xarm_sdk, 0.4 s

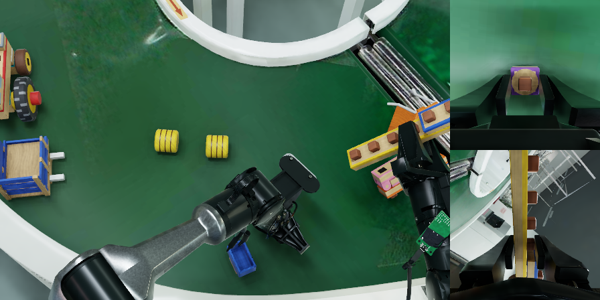R 450 -165 260, 96 29 -3, -18 66 73, 27. L 363 2 16, 21 -16 -96, -60 -80 0, 31. Camera 10 22 1019, 42 9 -90, 20 -98 0
right.set_servo_cartesian([450.5, -164.8, 260.1, 92.0, 42.8, 108.0])
right.set_gripper_position(318)
left.set_servo_cartesian([363.4, 2.5, 16.2, 179.8, -15.3, -36.8])
left.set_gripper_position(367)

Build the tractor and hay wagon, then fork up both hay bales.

right.set_servo_cartesian([450.5, -164.7, 260.1, 92.0, 42.8, 108.1])
right.set_gripper_position(0)
left.set_servo_cartesian([364.0, 2.0, 34.8, 179.8, -15.3, -36.8])
left.set_gripper_position(0)
